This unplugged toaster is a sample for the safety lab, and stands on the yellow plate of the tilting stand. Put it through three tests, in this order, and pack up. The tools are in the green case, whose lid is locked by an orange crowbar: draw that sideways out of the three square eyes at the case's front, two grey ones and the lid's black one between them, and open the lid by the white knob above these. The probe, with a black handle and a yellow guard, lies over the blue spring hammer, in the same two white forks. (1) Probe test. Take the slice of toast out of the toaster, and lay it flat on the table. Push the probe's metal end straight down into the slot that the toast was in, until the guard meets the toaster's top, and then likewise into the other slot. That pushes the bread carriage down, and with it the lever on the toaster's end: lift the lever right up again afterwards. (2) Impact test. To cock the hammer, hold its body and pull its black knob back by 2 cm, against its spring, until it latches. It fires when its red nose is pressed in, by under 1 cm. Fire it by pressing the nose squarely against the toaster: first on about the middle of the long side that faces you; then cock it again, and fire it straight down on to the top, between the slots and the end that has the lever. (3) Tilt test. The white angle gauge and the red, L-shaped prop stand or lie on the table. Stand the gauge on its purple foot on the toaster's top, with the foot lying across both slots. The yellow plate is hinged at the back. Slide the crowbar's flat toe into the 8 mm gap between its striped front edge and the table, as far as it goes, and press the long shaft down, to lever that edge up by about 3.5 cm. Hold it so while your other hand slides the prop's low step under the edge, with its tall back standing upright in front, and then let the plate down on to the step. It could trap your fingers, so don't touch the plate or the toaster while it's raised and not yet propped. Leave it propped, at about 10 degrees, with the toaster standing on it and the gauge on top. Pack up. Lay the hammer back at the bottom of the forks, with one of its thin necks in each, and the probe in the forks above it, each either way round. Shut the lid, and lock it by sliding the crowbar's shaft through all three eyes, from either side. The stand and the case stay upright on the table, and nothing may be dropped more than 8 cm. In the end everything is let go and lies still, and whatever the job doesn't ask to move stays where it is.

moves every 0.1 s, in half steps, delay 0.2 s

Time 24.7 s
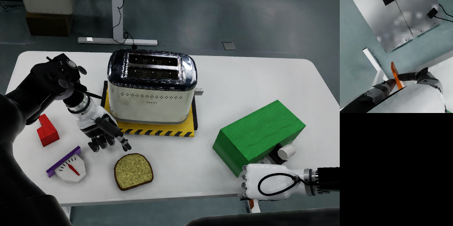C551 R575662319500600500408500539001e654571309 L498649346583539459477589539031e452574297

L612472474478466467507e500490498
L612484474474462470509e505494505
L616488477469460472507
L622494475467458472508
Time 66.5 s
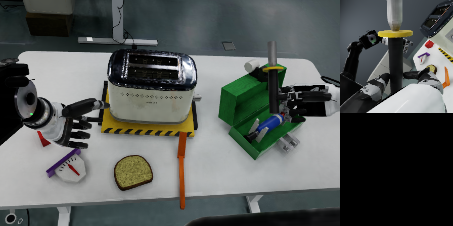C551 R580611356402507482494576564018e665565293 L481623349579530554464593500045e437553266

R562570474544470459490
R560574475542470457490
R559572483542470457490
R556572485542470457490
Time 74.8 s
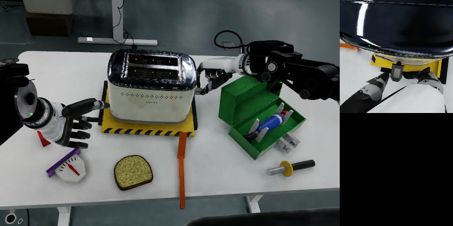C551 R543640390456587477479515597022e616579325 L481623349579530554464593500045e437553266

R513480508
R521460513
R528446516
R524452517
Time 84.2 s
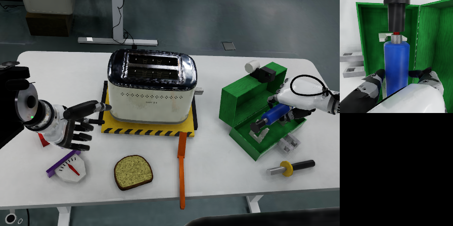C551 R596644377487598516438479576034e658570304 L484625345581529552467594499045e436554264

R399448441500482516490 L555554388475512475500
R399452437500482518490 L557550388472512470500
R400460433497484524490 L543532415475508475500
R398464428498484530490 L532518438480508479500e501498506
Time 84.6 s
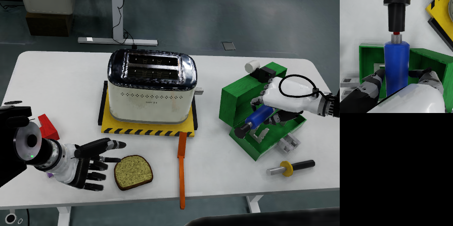C551 R577635365475596512432474568034e657569304 L496635324589521540484598486045e435556260

R396482428499480536490 L516508470491504489500e505492509
R394500428501476540490 L505502493
R391524440502472534490e459582537
R385538451503466527490e440594543
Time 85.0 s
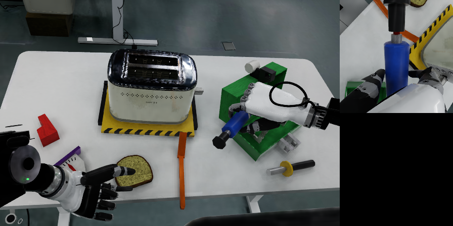C551 R556630351450586508432455558034e653575308 L500637316592516536492597478045e434557261

R378548458502462514490
R373542466503460508490
R366528473503458504490 Le507488509
R366524475504460501490e373556530 Le507486511
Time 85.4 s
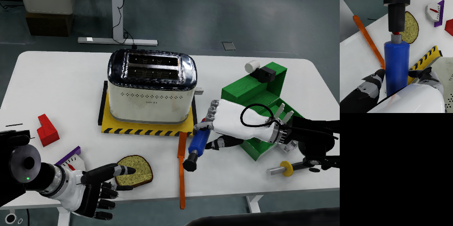C551 R533639344440580496425445537034e639590316 L500637316592516536492597478045e435556261

R392512478504468501490e398546513
R426516478500478498490
R461506491500490500490
R482494498
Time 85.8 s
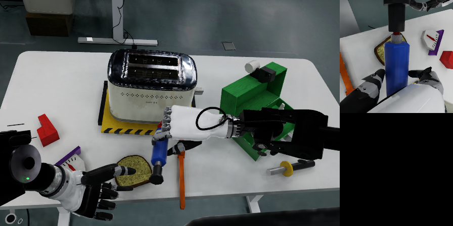C551 R513644340444581484418446518034e621598321 L500637316592516536492597478045e436555262

R496494499
R498494500
R498494502
R498494502
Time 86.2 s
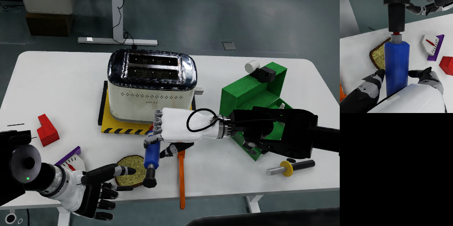C551 R511644340443581484418446517034e617599321 L500637316592516536492597478045e436555262

R498494502
R498494502
R498494502
R498494502
R498496502
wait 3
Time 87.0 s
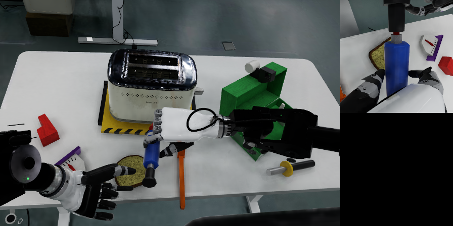C551 R511643340443581484418446517034e617599321 L500637316592516536492597478045e436555263

L508502503
L515504506
L531510510498500500500
L543512514
L535510507
L524508503
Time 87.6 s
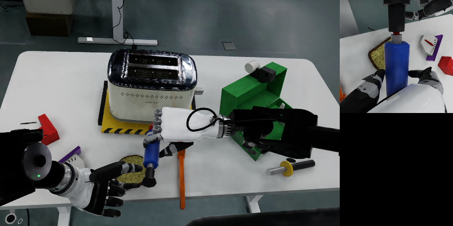C551 R511643340443581484418445517034e617599321 L506638319592515537493597478045e438554268

L513506508498500500477e513494526
L505506511498500500477e513494524
L499504510500500502479
L498504504500500502488
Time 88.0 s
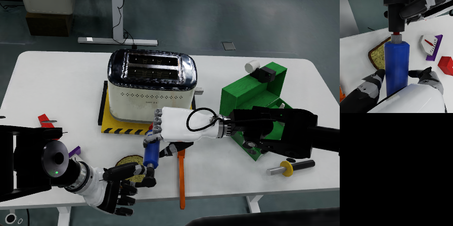C551 R511643340443581484418445517034e617599321 L509639320592515536493597477022e440553274

L496504501500500502491
L496502501500500502491
L496502501500500502491
L497502496
L495500489
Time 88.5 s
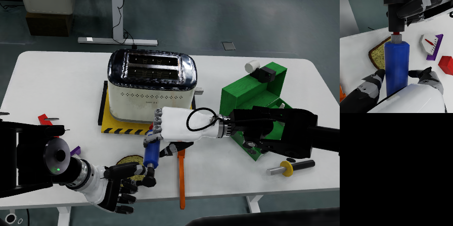C551 R511643340443581484418446517034e617599321 L510639321592516535493597477020e441553274

L495496477
L496494467
R503502506 L498496471
R503502506 L497496479
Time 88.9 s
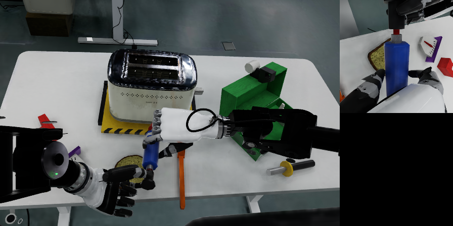C551 R510643339443580483418445516034e617599321 L509638317592516536492597477020e440552272

R503502506 L498498486
R503502506 L497500490
R503502506 L499502494498500500514
R501502504 L499502496498500500511
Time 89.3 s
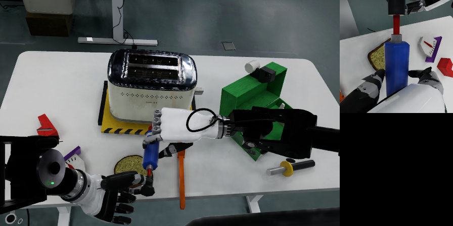C551 R510643339443580483418445516034e617599321 L509638314592516536492597477020e438552269

L498502498
hold
L499502496
L499502496
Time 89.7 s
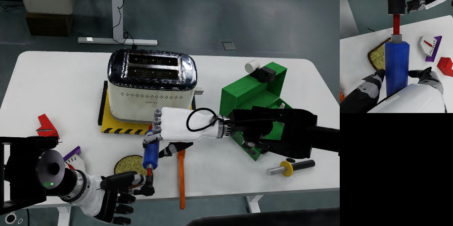C551 R510643340443580483418445517034e617599321 L509638314592516536492597477023e438553268

L499500494500500500515
L499500494500500500515
L489498491500500500508
R501500494 L475496491
R499498494 L455492486
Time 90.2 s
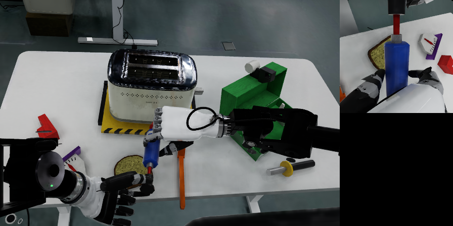C551 R511643341443581484418445518034e617599321 L508638313592516535492597477034e437553265

R499500496 L440488482
R498500498 L449490489
L464492497
R499500496 L482496500
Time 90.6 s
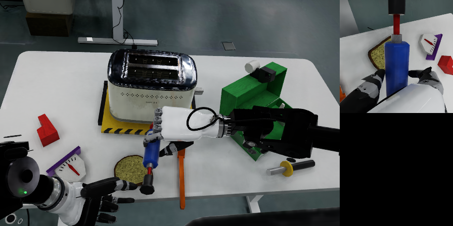C551 R511643341443581484418445517034e617599321 L499636309592517535491597476034e434555255

R499498494 L492498503e501496496
R499498494 Le502494502
hold
hold
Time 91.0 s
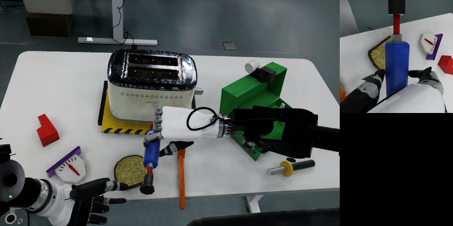C551 R511643340443580484418445517034e617598321 L497636308592516535492597477034e433557251

hold
R506492501514496502490
R512484504528494502490
R495492509529490492490
R474500511526486483490e463482509
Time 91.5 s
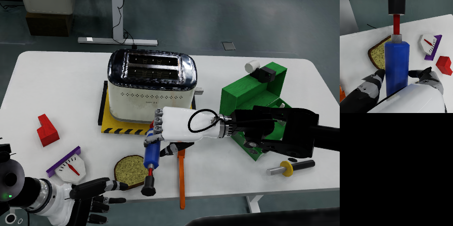C551 R512642340443581491418443509034e616597322 L497636309592516536492597477034e433557251

R474498515516490488490e463494503
R486496516
R496500514
R496498503
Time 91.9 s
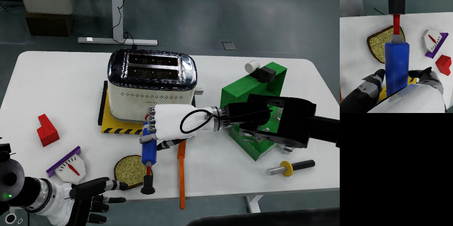C551 R509642344450587497413450498034e613595323 L497636309592516536492597477034e433557251

R496498498
R496498498
hold
hold
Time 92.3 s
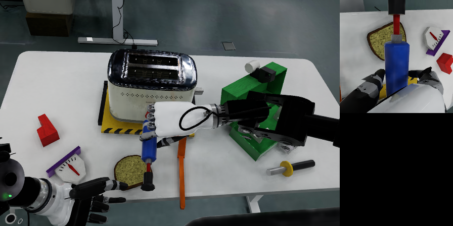C551 R509642344450587497413450498034e612595323 L497636309592516536492597477034e433557251

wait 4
R499500504
R501500508
R501500508
R499500508
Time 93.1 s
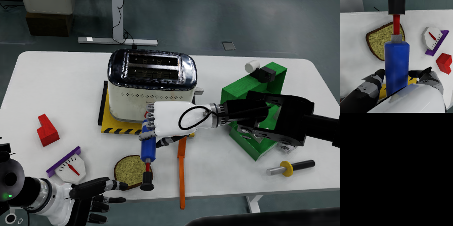C551 R508641345450586497414450498034e612595323 L497636309592516536492597477034e433557251

R499500508
R501500508
R501500508
R500500512
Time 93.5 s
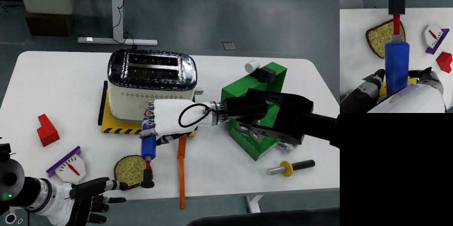C551 R508641346450586497414450497034e611595323 L497636309592516536492597477035e433557251

R500500512
R500500512
R500500512
R500500500
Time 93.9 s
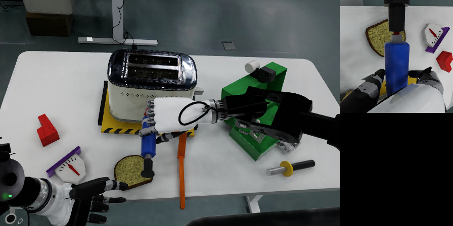C551 R508641347450587496414450497034e610595323 L497636309592516536492597477035e433557251

R500500500500500500490
R503500504
R503502506
R501500504
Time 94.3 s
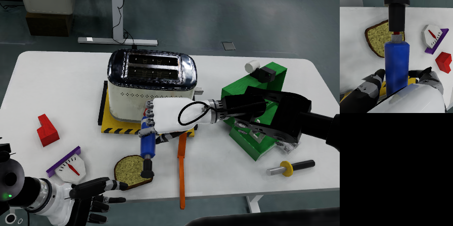C551 R508641347450586496414450497034e609595323 L497636309592516536492597477035e433557251

R501500504
R504502488 L493502511508496497500
R504502472 L485506522517492494500
R523476459489502495490 L506494535506506499500
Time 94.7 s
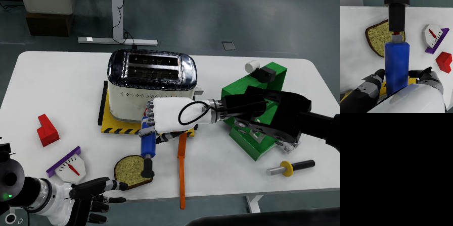C551 R507641346449586496414449497034e611594323 L496635310592515536492598480035e434556253

R540446453477502491490 L528478546495520505500
R528482469480514512490 L524484531497518506500
R513538479484526528490 L507500505500506502500
R508538501484522514490 L501504496e512482514
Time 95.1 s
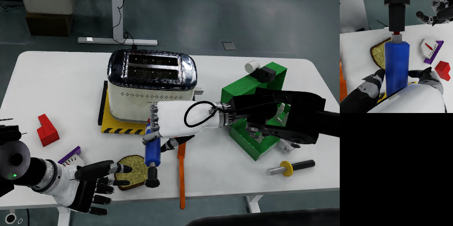C551 R511634338447584490415447506034e618593323 L499632318594514530491598484035e437551261

R500498532490514497490 Le514480516
R496482532499508496490
R499494508
hold
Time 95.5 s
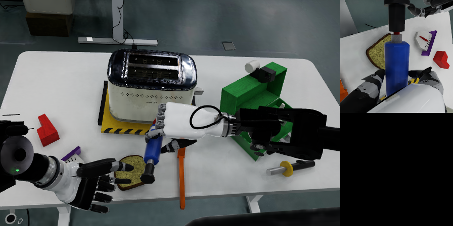C551 R511637341442581491419444520034e622597321 L499633318594514531491598483035e439549264

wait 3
L508502503
L515502506
L531504510500504502500
L542506516e527486554
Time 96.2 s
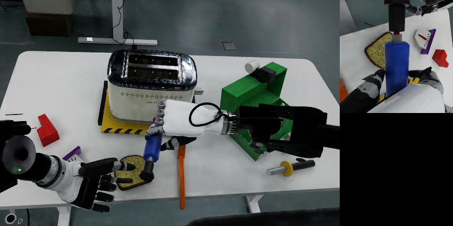C551 R511637341442581490419444520034e621597321 L500633318594514531491598484035e440548267

L537508511
L524508505
L513506508498502500484
L505506511500502500484
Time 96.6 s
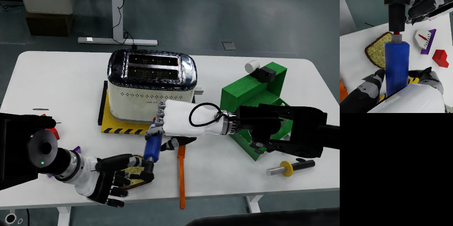C551 R511637341442581490419444520034e621597321 L507634321595514529490598484035e444546273

L499504508500500500479
L500502502500500500487
L500500502500500500490
L500500502500500500490
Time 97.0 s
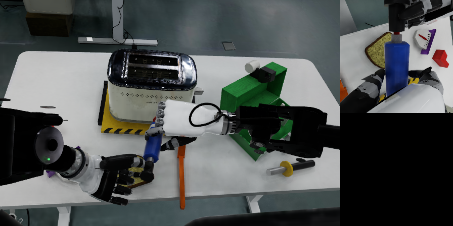C551 R511637341442581490419445520034e621597321 L508634322595514528490598484021e445546275

L500500502500500500490
L499500496
L497498490
L497496475
L494494467
L495494473
L497496479
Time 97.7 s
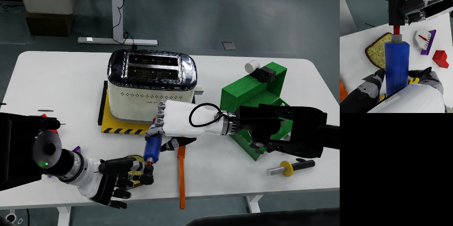C551 R511637341442581490419444519034e621597321 L508633318595514528490598484021e444546273

L498498488
L499500492
L499500496500500500514
L499500496500500500510
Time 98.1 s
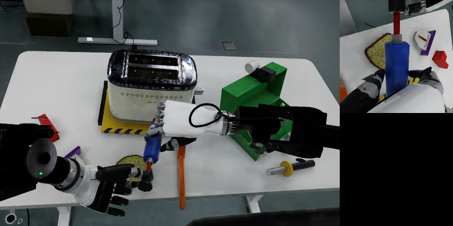C551 R511637340442581490419444519034e621597321 L507633316595514529490598484021e442546269

hold
hold
hold
L499500496500500500515
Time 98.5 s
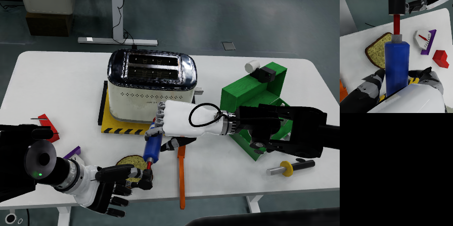C551 R511637341442581490419445520034e621597321 L507633316595514528490598484023e442546269

L499500494500500500515
L489496495500500500508
L476496495
L455492492
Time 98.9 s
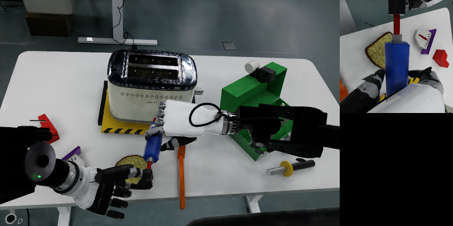C551 R511637341442581490419445520034e621597321 L506633314595514528490598483034e441547266

L439490488
L450490496e493498461
L466490500e506486485
L482496502
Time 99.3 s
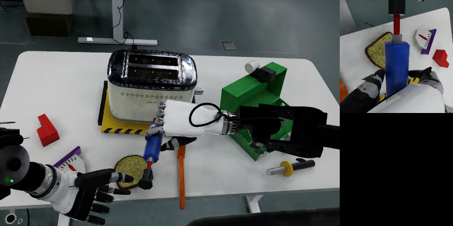C551 R511637341442581490419445520034e621597321 L497632311595514528491598483034e438548259

L494498503
hold
hold
hold
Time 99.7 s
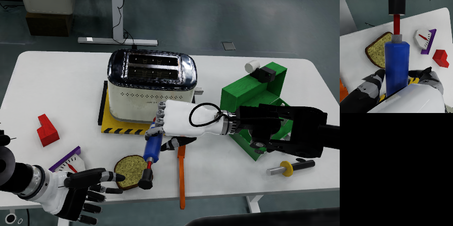C551 R511637341442581490419445520034e622597321 L495631311595514528491598484034e439547257

hold
R513480496488502502490
R525460491477506505490
R543426493462516511490
R555402493448524515490
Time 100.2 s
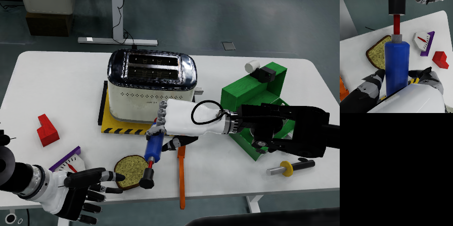C551 R513633340440579484421445526034e626596320 L495631311595514528491598484034e439547257

R554390507453532520490
R544388516463538523490
R528390532470542532490
R516396548475544539490
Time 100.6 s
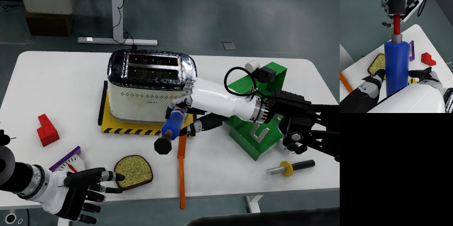C551 R522609341424560475440448561034e637594317 L495631311595514528490598484034e439547257

R507418571472544545490
R501432587472540549490
R501462603464536546490
R504478611458534543490
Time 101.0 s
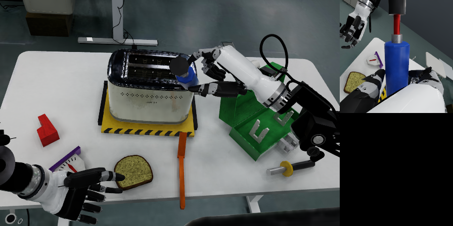C551 R525590356404528496482450584034e638598315 L495631311595514528490598484034e439547257

R512500614451532538490e436560494
R516510611445526533490e436550494
R513540588451518524490
R510542566463514517490
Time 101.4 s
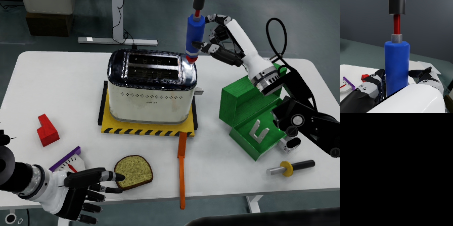C551 R529587382401502516516482597034e628607315 L495631311595514528490598484034e439547257

R504532533481508510490
R497524506
R494512497
R496504498
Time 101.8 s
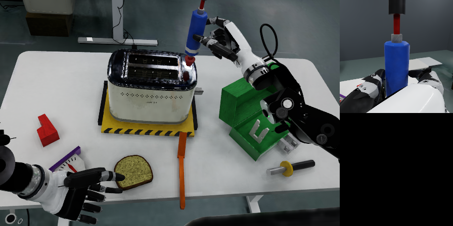C551 R531594390403497523523499597034e622611314 L495631311595514528490598484034e439547257

hold
hold
R498502498
R498506498
R498506500
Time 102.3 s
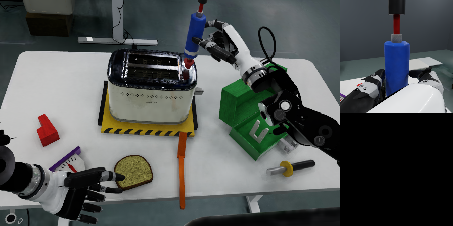C551 R531595390403497523523500597034e622612314 L495631311595514528490598484034e439547257

R500508500
R500508500
R498508500
R498506498
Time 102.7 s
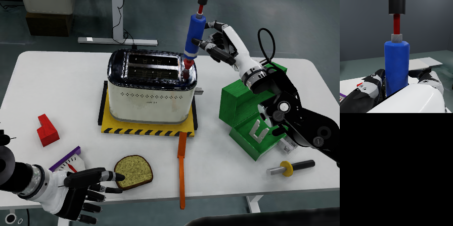C551 R531596391403497523523499597034e622612313 L495631311595514528490598484034e439547257

R498508498
R498508500
R498512500
R498514500
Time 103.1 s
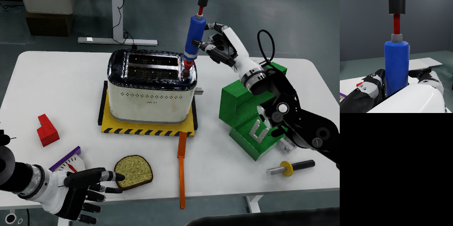C551 R531597391403497523523499597034e622613313 L495631311595514528490598484034e439547257

R500514500
R500512498
R500512500
R498514500e495512493
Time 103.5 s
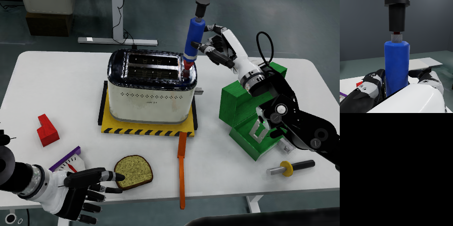C551 R531598391403496523523499597034e621613312 L495631311595514528490598484035e439547257

R498514500e495510493
R498514500
R500512500
R500512500
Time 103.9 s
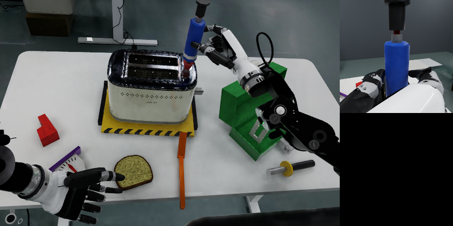C551 R531598391403496523523498597034e621614312 L495631311595514528490598484035e439547257

R500510500
R500510500
R500510500
R500510500
R500510500
R500500500500500500490
R500500500
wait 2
R500486500 L511506507499488494508
R500470500498500500490 L520512515500476488508
R529464494501496480490 L536514519494462469515
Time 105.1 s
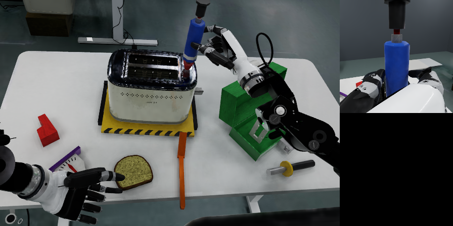C551 R531598391403497523523499597034e623613312 L495631313594513532492598484037e438548258

R560464488505492462490 L543514526492452455513e489536539
R601494483511488445490 L529512522486454450515
R618524473517484434490 L520508519481458447511
R627548470517484430490 L503508527481456447513
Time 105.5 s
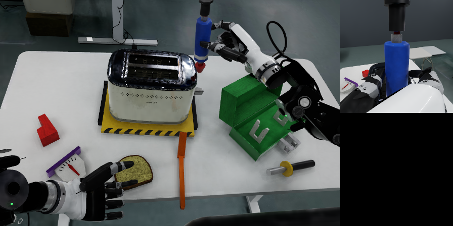C551 R540596386403521515514494599034e634605312 L502632318580489559526595483053e437554264

R621552467519480432490 L492508529481456447510
R615558468519478434490 L480510532480456449512
R612562472518476436490 L474512531478456451509
R609568482520474438490 L468516530476454453511
